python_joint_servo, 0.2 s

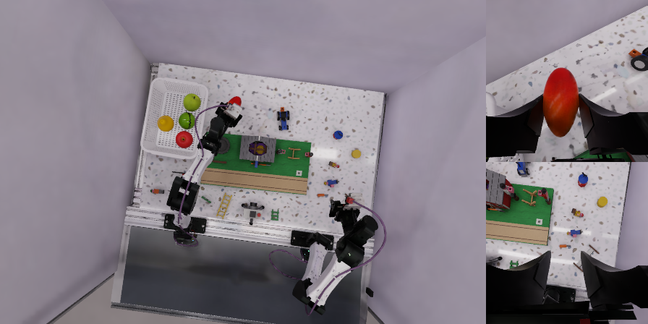R joints -26 48 61 -60 -26 -24, 211 -336 237, 75 11 -65, 15 -99 0, 52. L joints -15 118 75 21 6 12, 558 146 103, 87 -33 -37, -41 -90 -16, 57. Camera 274 52 1429, 4 1 -100, 13 -99 -1
right.servo_j([-0.454, 0.830, 1.070, -1.044, -0.456, -0.415])
right.gripper.move(0.052)
left.servo_j([-0.256, 2.068, 1.315, 0.372, 0.103, 0.212])
left.gripper.move(0.057)

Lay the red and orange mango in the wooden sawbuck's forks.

left.servo_j([-0.398, 2.063, 1.557, 0.060, -0.072, 0.047])
left.gripper.move(0.050)
